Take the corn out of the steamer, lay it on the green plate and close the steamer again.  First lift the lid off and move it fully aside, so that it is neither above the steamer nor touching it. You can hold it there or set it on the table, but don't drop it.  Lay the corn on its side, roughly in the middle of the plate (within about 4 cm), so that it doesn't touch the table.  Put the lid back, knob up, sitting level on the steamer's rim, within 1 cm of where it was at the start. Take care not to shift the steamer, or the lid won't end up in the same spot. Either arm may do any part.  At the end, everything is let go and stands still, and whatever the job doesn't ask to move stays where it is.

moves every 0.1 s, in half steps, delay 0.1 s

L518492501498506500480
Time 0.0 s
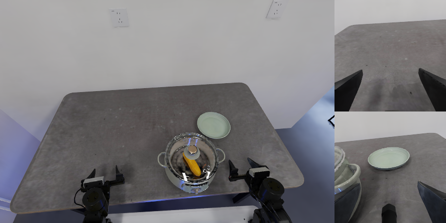C549 R579679324483529594598511515089 L431679315479530593598507520088

L534482504494512502480
L562462505490520503489
L580442506488526503500
L598432507486532503500
L608432510482534503500
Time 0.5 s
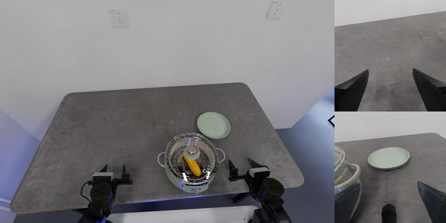C549 R579679324483529594598511515089 L446673316495538592599511501070

L614432510482536503500
L616434508482536503500
L620436508480536503500
L624440509480538503500
L628448507478542503500
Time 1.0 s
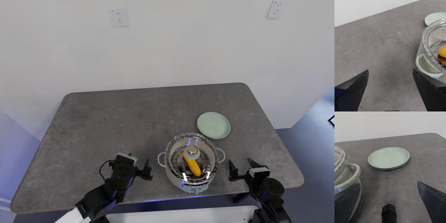C549 R579679324483529594598511515089 L474659319521553582594512468070

L630450505478544503500
L632456505478544503500
L632462505478546505500
L618470502480542505500
L604476500484538503500
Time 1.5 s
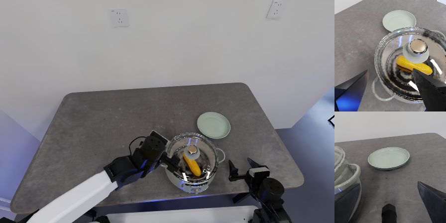C549 R579679324483529594598511515089 L508648321546568557576504435070

L574484498488528503500
L550488497492520502500
L524492497496510502500
L512494497
L506496498
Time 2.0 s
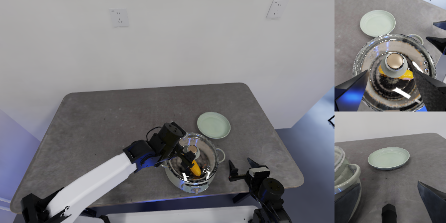C549 R579679324483529594598511515089 L518647321551572547567500426070

L506496500
L506494500
L506494500
L504496500
hold
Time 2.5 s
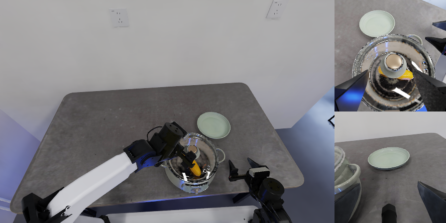C549 R579679324483529594598511515089 L519646321552572546567500425070

hold
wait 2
L508514502
L516530505
L525552511500502500500
L531564518500504500500
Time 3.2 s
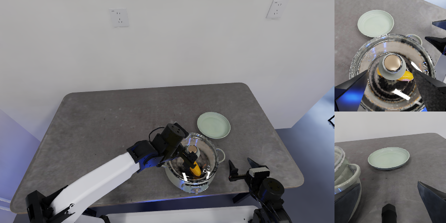C549 R579679324483529594598511515089 L521650322552572546566500425070

L535558522
L535548524
L527536523
L521530519
L511516511
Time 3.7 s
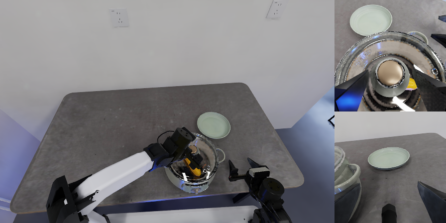C549 R579679324483529594598511515089 L528662326553572545564500424070

L504508506
L498504504500498498460
L498504502500498500460
L498504502500498500460
L498504500500500500460
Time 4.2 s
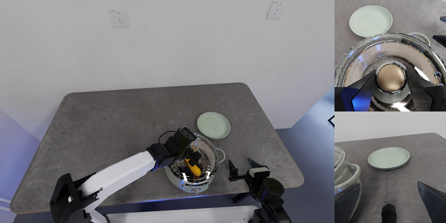C549 R579679324483529594598511515089 L529663327553572545565500424046

L498504500500500500460
L498504502500500500460
L500504500
hold
hold
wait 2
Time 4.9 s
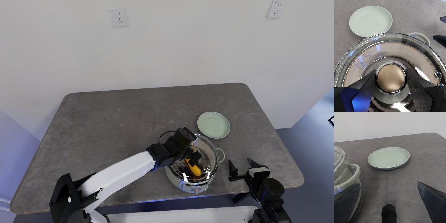C549 R579679324483529594598511515089 L529663327553572545565500424046

L498486500
L498470500
L498448500
L502424502
L506414504504498494490
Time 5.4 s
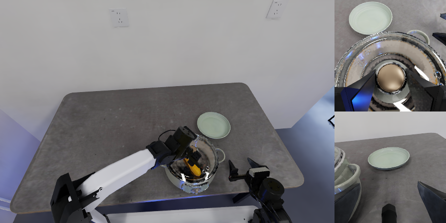C549 R579679324483529594598511515089 L528661326550576542564501423046

L512408509509498488490
L502434530509492488490
L491458550509484490490
R494484500492498496480 L471472587509476490490
R490468499484496493480 L460468612511472491490
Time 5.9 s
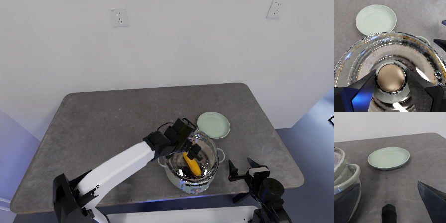C549 R579678323482532593598511515081 L524656332545577544569501428046

R478440501475492487488 L453460636513472489490
R468430498465488482500 L452456644513476489490
R450430497453486475500 L450456644513480489490
R438442495445484471500 L450458640513482491490
R424464492441486471500 L451460638512482493490
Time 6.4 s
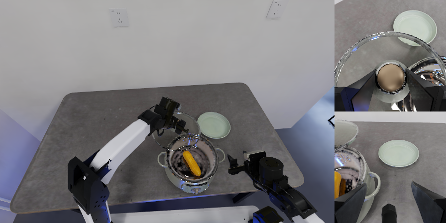C549 R569663324479557580597502525069 L511656361536577553583500444046

R416480492441488471500 L449462637512480493490
R402502489441488471500 L451466630512478493490
R392514488443488471500 L453470624512476495490
R396534488443488471500 L467470594512478495490
R405544487443488473500 L474472569512480495490
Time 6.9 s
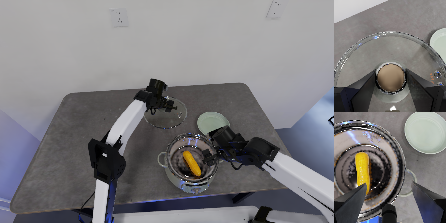C549 R544660323488590542592494540069 L497658391526576559591501459046

R427550486449488475500 L490464538510488495490
R447552485455488478500 L501458522512496495490
R469542488467492484500 L505456512514498495490
R480532491477494489500 L507456512514500493490
R492514494488496493500 L507454514514500493490
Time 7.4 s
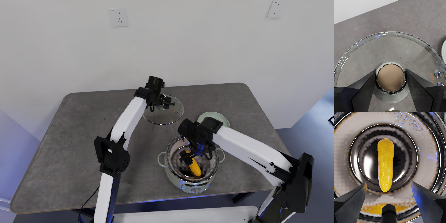C549 R529671322502600508587494550069 L494660396522577560594501465046

R498506496494498496500 L505452514514498493490
R502502496 L505458512514498495490
R502504496 L504472506508500496490
R502504496 L502486502
R502504496 L502496500
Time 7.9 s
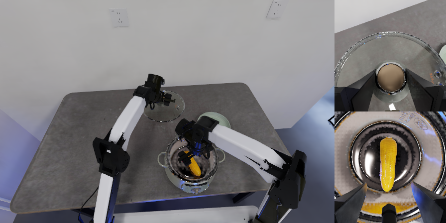C549 R529672321503600505586495551069 L495655398523573564594500465046

R500504496
hold
hold
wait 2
R500516504500502500500
R498532508500504500500
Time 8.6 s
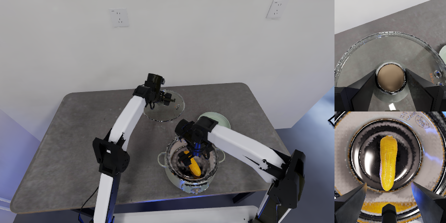C549 R529673321504600504586494551069 L495654398523573564594500465046

R495556512502508500500
R495568516502512502500
R495568518504510502500
R495560518504506502500
R495548514
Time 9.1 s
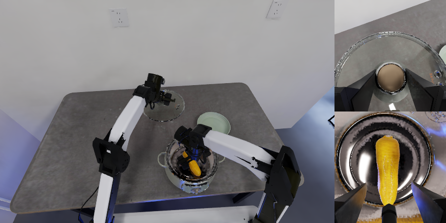C549 R529686322505600503588494547069 L495654398523573564594500465046

R497538512
R500520508502502502460
R500508508502502502460
R500502506502502502460
R500500504502500500464
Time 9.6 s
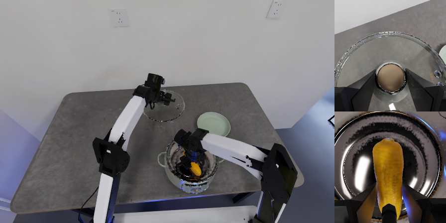C549 R528692323505600504588494546036 L495654398523573564594500465046

R500500502502500500466
R500500502502500500467
R500500504502500500467
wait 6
R502482500
R502464500
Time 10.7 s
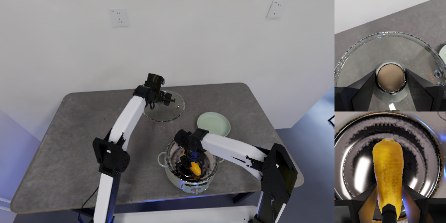C549 R528692324504600505588494546034 L495654398523573564594500465046

R500430498
R502406496
R510394501496506500490
R520394507496510500490
R540414536494514500490
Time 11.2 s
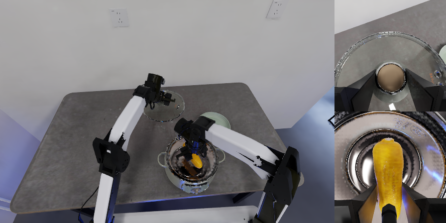C549 R528673326503600507589494544034 L495654398523573564594500465046

R557436561492514500490
R570466584492510500490
R571480592494508500490
R569502596494506502490
R569514596494506502490
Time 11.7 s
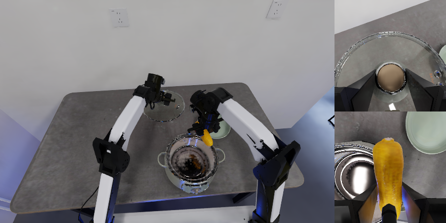C549 R542661347503600507594495533034 L495654398523573564594500465046

R565536594494508504490
R561552589494508504490
R554570585496508506490
R550580583498506506490
R542590576500506506490
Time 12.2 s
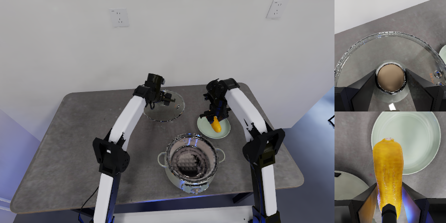C549 R559672370503600504597496524034 L495654398523573564594500465046

R536598570500506506490
R527590558500506506490
R520582547500506506490
R510554531500504506490
R503536520
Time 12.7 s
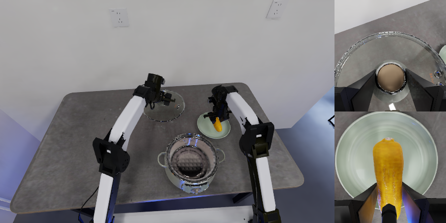C549 R569693384502600503598498518034 L495654398523573564594500465046

R497516510
R494508504
R492504500
R492504498
R492506498
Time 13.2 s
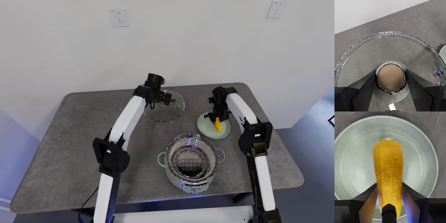C549 R569696386501600504599498517034 L495654398523573564594500465046

R494504498
R496502498
hold
hold
hold
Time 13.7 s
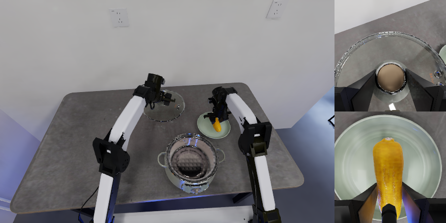C549 R569697386500600503599500517034 L495654398523573564594500465046

R498514500
R498528504
R496534506
R496532508
R498520504
R498508504
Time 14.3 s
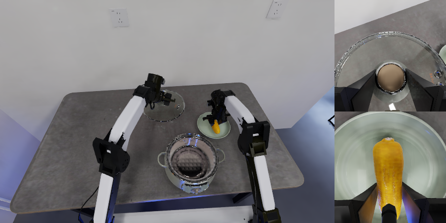C549 R568703386500600503598500518034 L495654398523573564594500465046

R498500502502500500527
R500500502502500500527
R500500502502500500523
R500496502502500500505
R500496502
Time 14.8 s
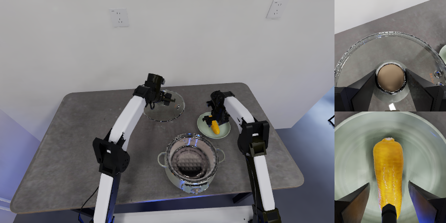C549 R568703386500600503598500518059 L495654398523573564594500465046

hold
hold
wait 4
R500478498 L509500480500508500490
R500458498 L518498461500516500490
R513432481498502500500 L538494428500524500490
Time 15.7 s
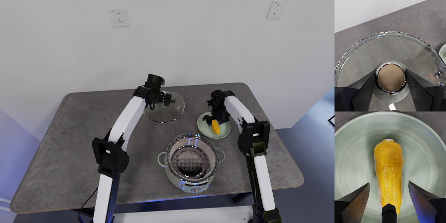C549 R568701387499600504598500518059 L495656396524574563593500464046

R524418461498504500500 L555484405504528498490
R545422440498510500500 L566482385506528496490
R558434427498512500500 L569486379504528496490
R551456439498512500500 L565490377504524496490
R536470458500508500500 L561492379502520498490
